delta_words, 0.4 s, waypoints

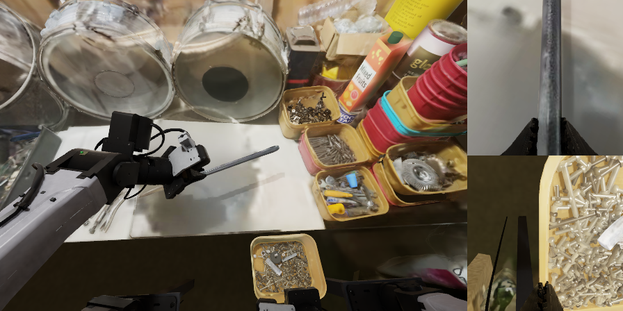R 153 567 -86, -2 98 17, -6 -17 98, 2. L -74 444 192, 67 70 25, 37 -2 -93, 15. Camera 593, 2 87 49, 100 -2 0

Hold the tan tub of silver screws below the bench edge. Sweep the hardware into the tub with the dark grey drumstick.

R right 17 up 125 away 22 tipaway 1 cw 1 tipright 1 close 2 L left 6 down 56 away 15 tipaway 1 close 4
